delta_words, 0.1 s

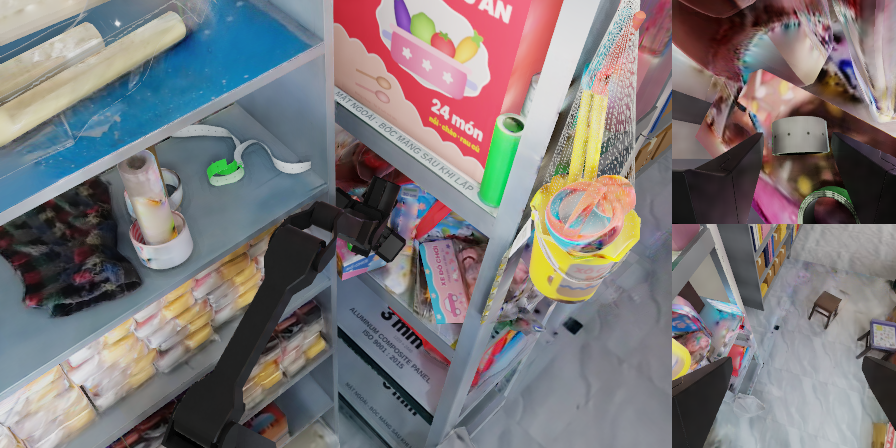R 529 587 348, 36 68 64, 87 1 -49, 86. L 51 1100 870, -4 72 69, 78 45 -42, 44. Camera 1209, 0 79 62, 100 0 0

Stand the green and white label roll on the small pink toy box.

R right 0 tipaway 0 L right 13 up 23 near 9 tipaway 1 cw 4 open 1
